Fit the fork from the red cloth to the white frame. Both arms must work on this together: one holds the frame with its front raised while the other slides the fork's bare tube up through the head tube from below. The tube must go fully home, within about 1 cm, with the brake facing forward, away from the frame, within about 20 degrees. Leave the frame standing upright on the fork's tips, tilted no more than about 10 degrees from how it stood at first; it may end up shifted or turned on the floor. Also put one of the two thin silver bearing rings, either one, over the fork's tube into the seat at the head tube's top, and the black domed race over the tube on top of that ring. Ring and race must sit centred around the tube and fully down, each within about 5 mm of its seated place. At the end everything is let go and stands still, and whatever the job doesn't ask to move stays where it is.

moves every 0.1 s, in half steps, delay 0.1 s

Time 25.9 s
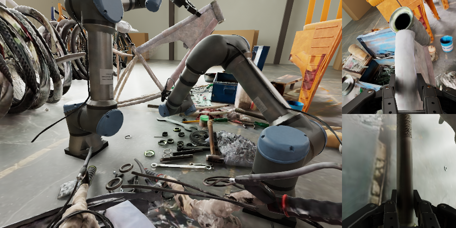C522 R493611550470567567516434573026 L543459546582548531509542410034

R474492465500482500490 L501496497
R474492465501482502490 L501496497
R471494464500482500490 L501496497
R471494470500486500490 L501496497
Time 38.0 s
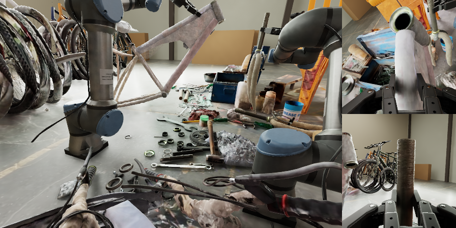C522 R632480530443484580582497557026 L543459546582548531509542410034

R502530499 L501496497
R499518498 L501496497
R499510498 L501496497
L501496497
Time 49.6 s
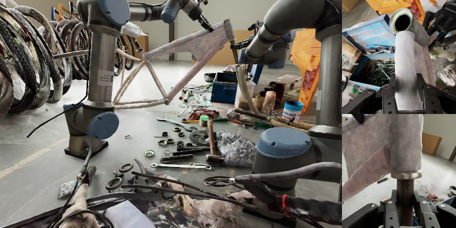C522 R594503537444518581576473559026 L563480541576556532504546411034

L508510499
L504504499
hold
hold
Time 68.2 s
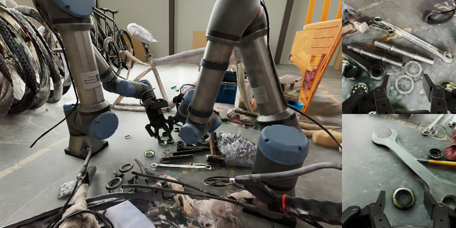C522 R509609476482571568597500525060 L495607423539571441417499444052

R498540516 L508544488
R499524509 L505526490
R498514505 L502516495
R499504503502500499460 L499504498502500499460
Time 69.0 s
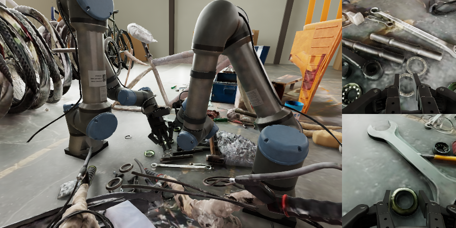C522 R508616478482571568597500525044 L497615421539571442417500444017

R500500500500500500460 L499500498500500500488
hold
hold
hold
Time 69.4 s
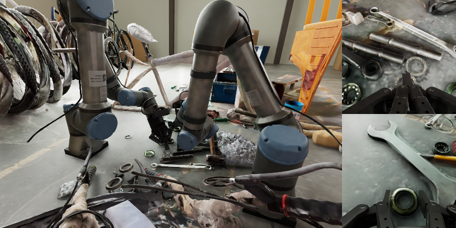C522 R508616478482571568597500525044 L496615421539571442417500444000

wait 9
L500500500500500500540
L500500500500500500540
L500500500500500500540
L500500500500500500540
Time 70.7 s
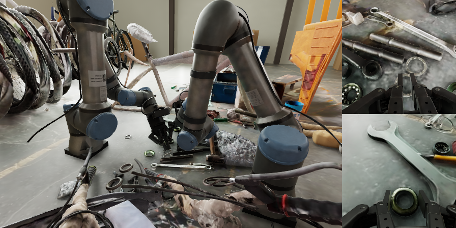C522 R508616478482571568597500525044 L496615421539571442417500444019

L500500500500500500527
L500500500500500500515
hold
hold
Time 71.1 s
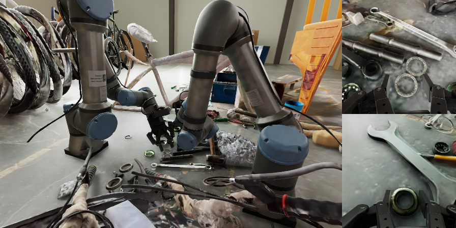C522 R508616478482571568597500525044 L496615421539571442417500444052

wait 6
L500502500
L500504500
L500504500
L500504500
L500502500498500501460
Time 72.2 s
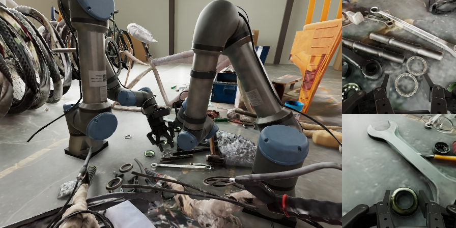C522 R508616478482571568597500525044 L497615421539571442417500444052

L500502500498500501460
L500500500500500500460
L501500502500500500463
L501500502500500500478
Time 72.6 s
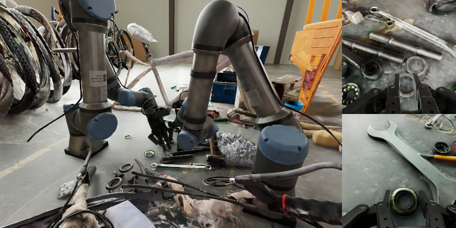C522 R508616478482571568597500525044 L497615421539571441417500444017

L498502501500500500488
hold
hold
hold
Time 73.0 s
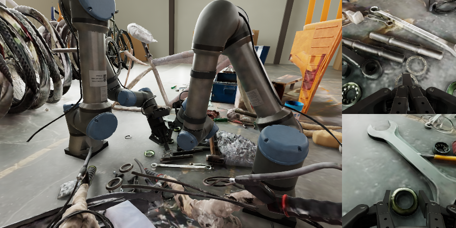C522 R508616478482571568597500525044 L496616421539571442417500444000

hold
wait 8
L500500500500500500540
L500500500500500500540
L500500500500500500540
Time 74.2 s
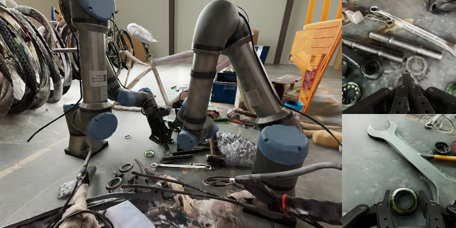C522 R508616478482571568597500525044 L496616421539571442417500444006

L500500500500500500540
L500500500500500500528
L500500500498500501515
hold
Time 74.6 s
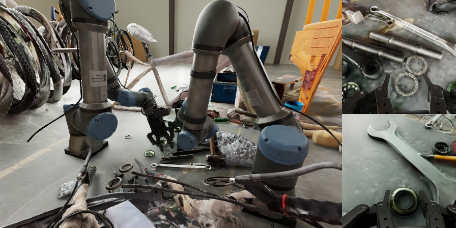C522 R508616478482571568597500525044 L496616421539571442417500444051

hold
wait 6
L501500497
L501502497
L503504497
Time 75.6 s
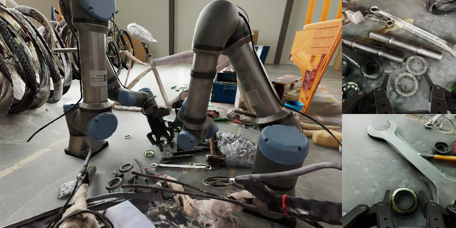C522 R508616478482571568597500525044 L497616421539571441417499444052

L502504499
L501502497500500500460
L500500500500500500460
L500500500500500500460
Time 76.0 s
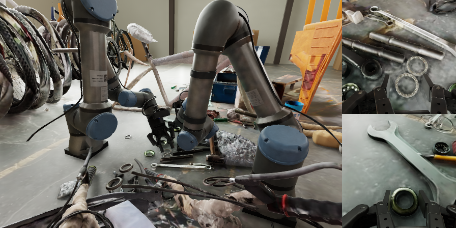C522 R508616478482571568597500525044 L497616421539571441417499444044

L500500500500500500463
L500500500500500500463
L500500500500500500463
hold
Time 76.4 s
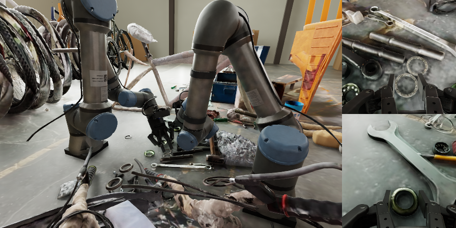C522 R508616478482571568597500525044 L497616421539571441417499444037

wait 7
R500486500
R500472500
R503434501
R504408500
R522384507502504499490 L500486500
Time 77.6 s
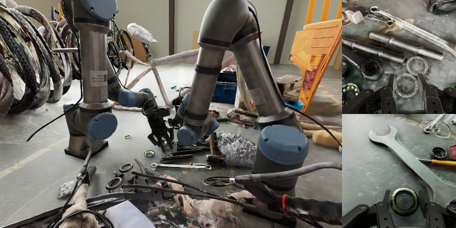C522 R508609478483571568597500525044 L497616421539571441417499444037

R539380511501504497490 L500472500
R565378518500506496490 L503436503
R574380520500506494490 L504412505
R582382524500508494490 L520388524501490497490
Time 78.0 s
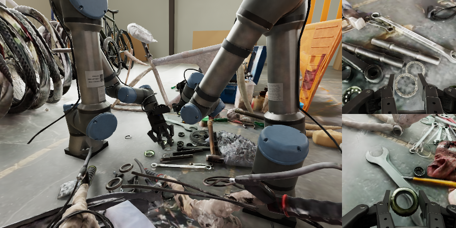C522 R516588480486572568597498522044 L497609421539570441417499444037

R582382524500508494490 L532386539499484498490
R584382523500508496490 L550390562497474497490
R583384521500508496490 L556394573495470498490
R584384523500508496490 L564398580495466498490
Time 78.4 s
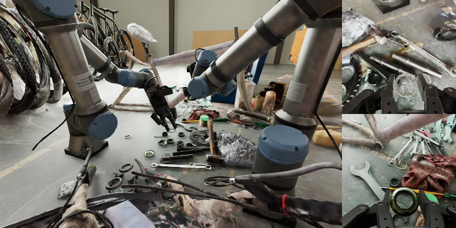C522 R532567484492573568598494517044 L503589428546569445424499435037

R584384523500508494490 L564396580497466497490
R586382522500508494490 L565398580496466495490
R585382520500508494490 L564398580496466495490
R585382520500508496490 L564398580494466496490
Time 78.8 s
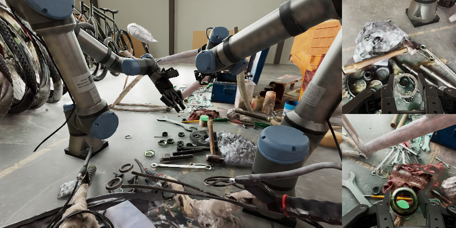C522 R547547488499573568599490512044 L515571443559567454439499421037

R584384523500506496490 L564398580495466498490
R584384523502506493490 L564398580494466496490
R586384522502508493490 L564398580494466496490
R585382520500508494490 L564398580494466496490
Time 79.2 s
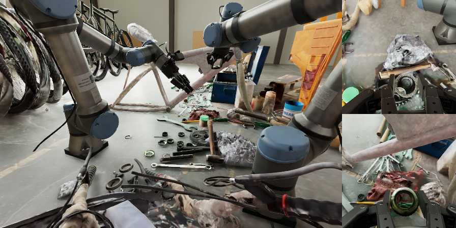C522 R562526492505573568599486508044 L526552458569564466458497409037

R586382522500508494490 L564398582495466498490
R583384521500506494490 L564400580495466498490
R583388521500508494490 L564400580495466498490
R586386522500508494490 L564400580494466496490
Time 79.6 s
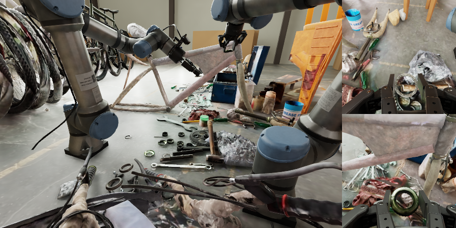C522 R578505496511573568598482503044 L538534472576562479478494403037

R586386522500508494490 L564398580496466495490
R584388523500508494490 L564400580496466495490
R581390520500508494490 L563398579495466498490
R569406518500506496490 L564400580495466498490
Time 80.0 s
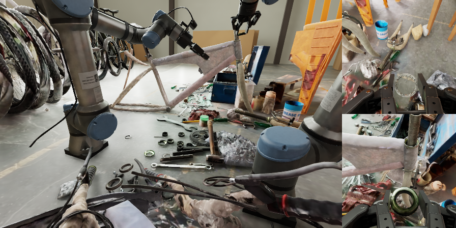C522 R593484500517573567598478498044 L549515487580559494499492400037

R560422515500504496490 L564398580495466498490
R539450511 L564400580494466496490
R526464507 L562400581494466496490
R510486503 L562402581494466496490
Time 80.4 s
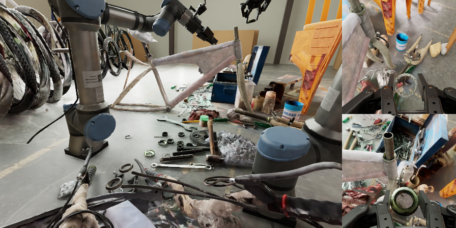C522 R603471502521572566597476496044 L561497502581558510520488403037

R505492502 L564402580495466498490
L563402579495468498490
L563404579495468498490
L569420578497472497490
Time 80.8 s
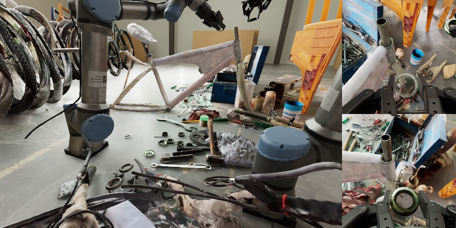C522 R604470503521572566597476496044 L572478516578557525540484410037

L575434578497474497490
L581468571497484499490
L583488564497490499490
L573510549
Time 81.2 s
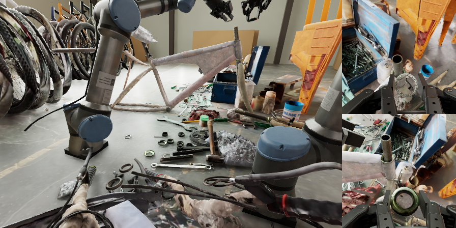C522 R604470503521572566597476496044 L586468530575556535552482417037

L560514539
L540514525
L528510517
L511504506
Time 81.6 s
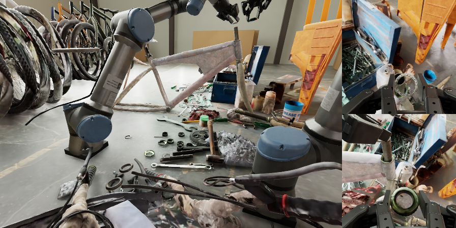C522 R604470503521572566597476496044 L596470537575556535553482417037

L505504502
hold
hold
L502502499500500500472
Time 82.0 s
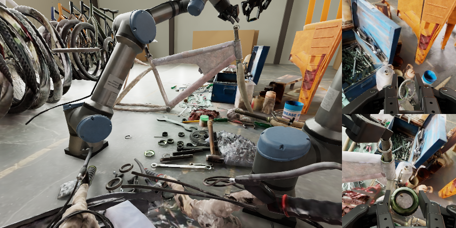C522 R604470503521572566597476496044 L597470537575556535553482417022

L502502499500500500483
L501500502500500500491
L501502502
hold
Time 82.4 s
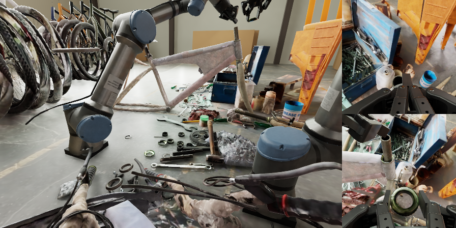C522 R604470503521572566597476496044 L597470537575556535553482417000

hold
hold
hold
hold
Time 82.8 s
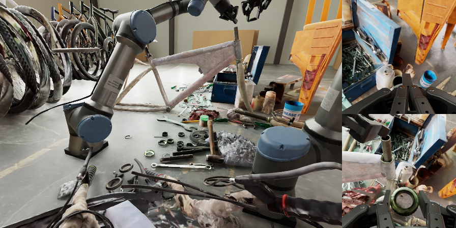C522 R604470503521572566597476496044 L597470537575556535553482417000

hold
hold
hold
hold
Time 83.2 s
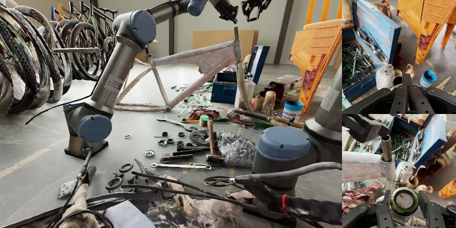C522 R604470503521572566597476496044 L597470537575556535553482417000

L488494496
L476488492
L446482478
L425478467503504501500
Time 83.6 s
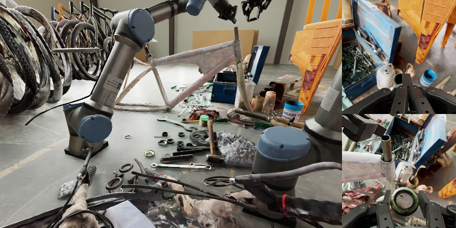C522 R604470503521572566597476496044 L594470537575557535553482417000

L421518441505516507517
L434556425506528510517
L452594411507538512540
L460602413509540512539
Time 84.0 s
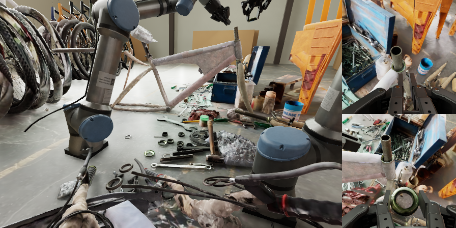C522 R604470503521572566597476496044 L582475526576559528544486411014

L468610412510540513533
L468612412510540513522
L473610410509542512510
L477612408509546512500
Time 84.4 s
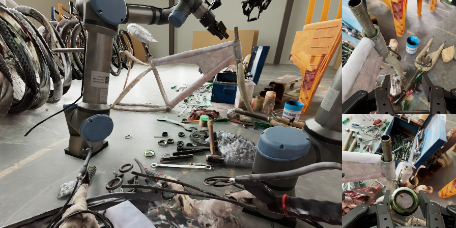C522 R604470503521572566597476496044 L575495510576564512521494402050

L485612407506550510500
L490612407505552509500
L498612406505556507500
L502614407506558504500
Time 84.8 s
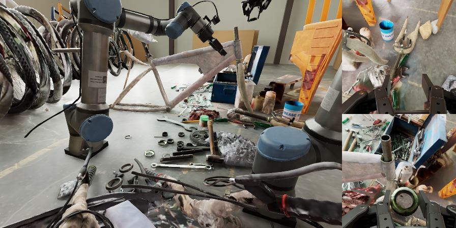C522 R604470503521572566597476496044 L573516494572569491490498401050

L513616407503562503500
L516618408501564504500
L523616410501566502500
L525614411500568500500
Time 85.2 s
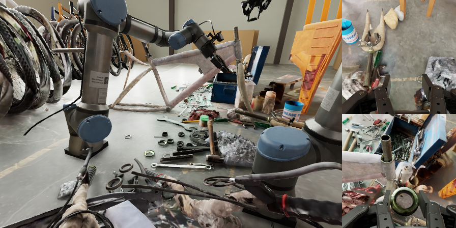C522 R604470503521572566597476496044 L574537477562571466453500412050

L529614414500568500500
L527612416500570500500
L528612423500572500500
L529614426500576500500
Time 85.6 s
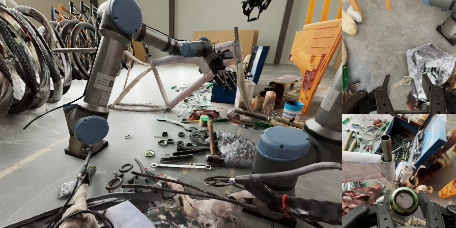C522 R604470503521572566597476496044 L579557462542571443420500440050

L529612437500578500500
L528610446500580500500
L525608460500576500500
L524610469500572500500
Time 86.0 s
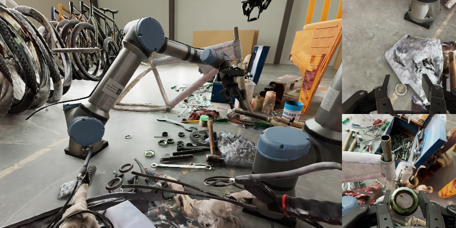C522 R604470503521572566597476496044 L584577451510571430401500485050

L516604481500554500500
L513598489500542500500
L504580494500526500500
L505566496500520500500
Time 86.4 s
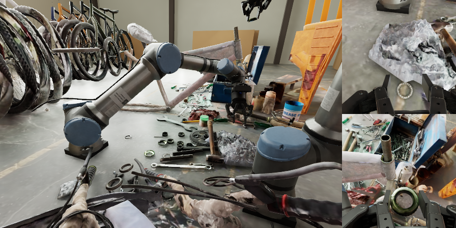C522 R604470503521572566597476496044 L587595448487571431402500518050

L501544497500510500500
L502530499500508500500
L500514500
L499508498
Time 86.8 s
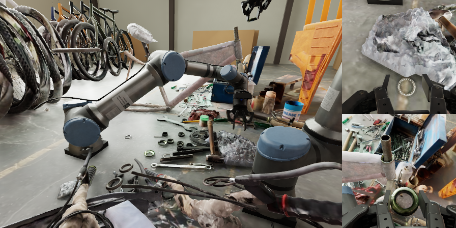C522 R604470503521572566597476496044 L588603448482571432403500525050

hold
hold
L499512496499494503500
L496522495497488503500
L495538491493478503500
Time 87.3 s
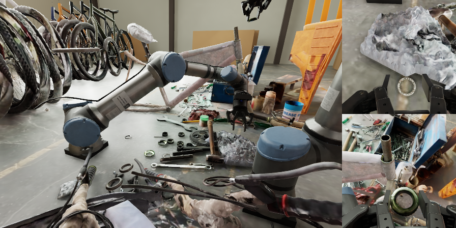C522 R604470503521572566597476496044 L588605448482570431403499524050

L495544493492472501500
L496544491494478500500
L498534494498486501500
L499520496
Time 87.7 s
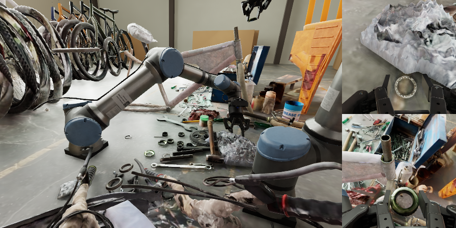C522 R604470503521572566597476496044 L587613446492567426401499510050

L499514498
L500506500
L500504500
L500504500
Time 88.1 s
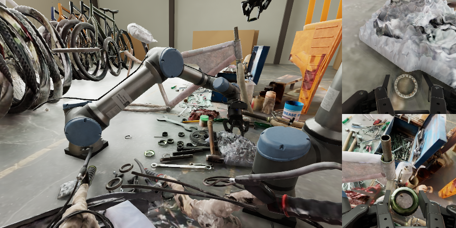C522 R604470503521572566597476496044 L587616446493567426400499509050

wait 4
L501502502
L501504502
hold
hold
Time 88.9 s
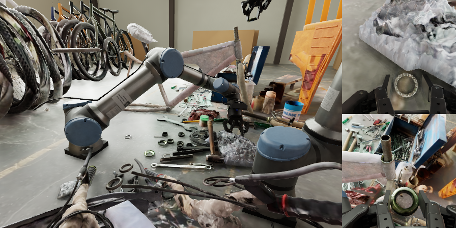C522 R604470503521572566597476496044 L587616446493567426400499509050

hold
hold
L500500500500500500460
L500500500500500500460
L500500500500500500460
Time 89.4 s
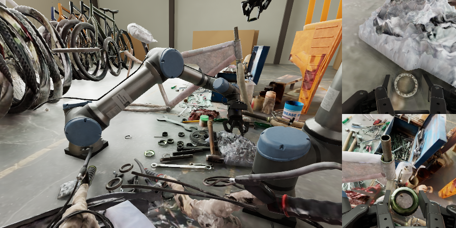C522 R604470503521572566597476496044 L587616446493567426400499509043

L500500500500500500463
L500500500500500500463
L500500500500500500463
hold
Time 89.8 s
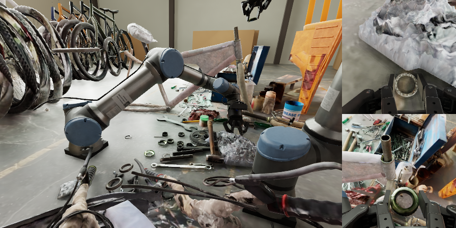C522 R604470503521572566597476496044 L587616446493567426400499509037

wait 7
L501494502
L501490502
L501472508
L503456514
L508442514499500496490
L510444509498498494490
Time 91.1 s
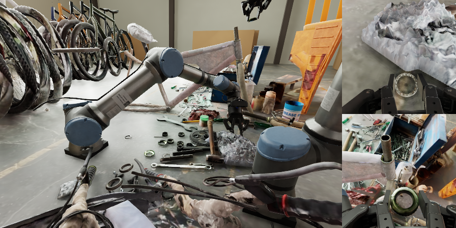C522 R604470503521572566597476496044 L587612448493567426400499509037

L517448506497500482490
L523450508497504471490
L530462512497512454490
L535470512500518444490
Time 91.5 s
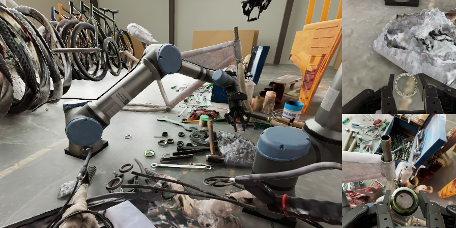C522 R604470503521572566597476496044 L590604449500566425401511510037

L542480514505526429490
L544480515508530422490
L547488516515536412490
L548490518520538408490
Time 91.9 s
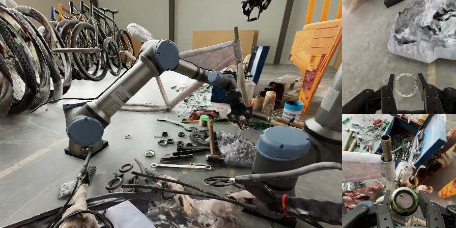C522 R604470503521572566597476496044 L598601452517564425418551526037

L548494518531542402490
L548494518534544401490
L545494517543550402490
L543492516546552405490
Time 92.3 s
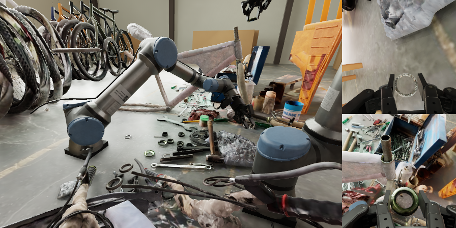C522 R604470503521572566597476496044 L607600455536562430471579554037

L537506513551554409490
L534516510552554413490
L527522509551556422490
L522524507549558427490
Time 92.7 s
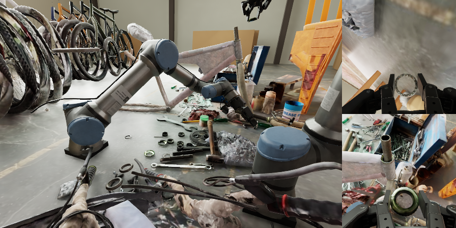C522 R604470503521572566597476496044 L614601458548559435535555576037

L514526503542552436490
L507528502538546442490
L502532499528534457490
L500536500522528468490
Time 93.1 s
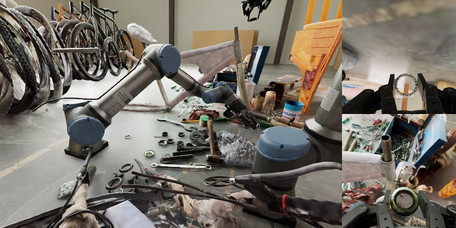C522 R604470503521572566597476496044 L617605458550556434573513567037

L499538498511514485490
L500536500503506492490
L500530500
L499524498
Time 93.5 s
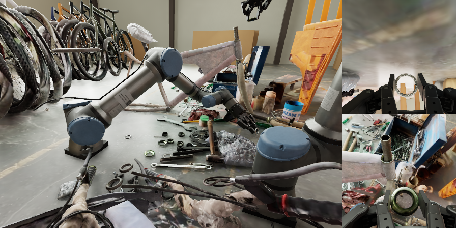C522 R604470503521572566597476496044 L617612458550556434579501561037

L500512500
L500508500
hold
hold
